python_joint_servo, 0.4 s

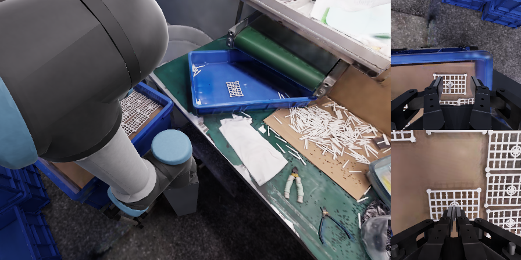R joints -144 -90 143 -142 -86 -2, -102 -44 37, -6 1 -100, 99 -10 -7, 4. L joints -265 -107 138 -123 -93 31, -233 146 131, -5 3 -100, 8 100 3, 42. Camera -168 -582 729, 43 26 -87, 54 -84 1
right.servo_j([-2.508, -1.578, 2.489, -2.486, -1.508, -0.037])
right.gripper.move(0.004)
left.servo_j([-4.624, -1.866, 2.403, -2.144, -1.624, 0.548])
left.gripper.move(0.042)

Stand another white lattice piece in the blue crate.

right.servo_j([-2.508, -1.573, 2.495, -2.498, -1.509, -0.032])
right.gripper.move(0.042)
